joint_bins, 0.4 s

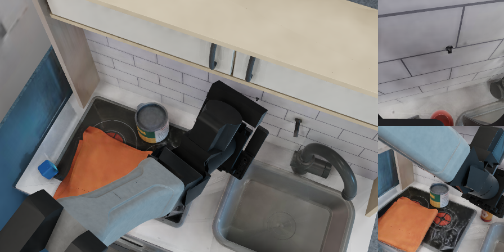R joints -18 109 65 6 -3 -2, 469 -141 44, 76 -19 -62, -24 -97 0, 67. Camera 116 -203 845, 40 17 -90, 38 -92 0

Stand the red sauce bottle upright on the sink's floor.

128 128 128 128 128 128 234
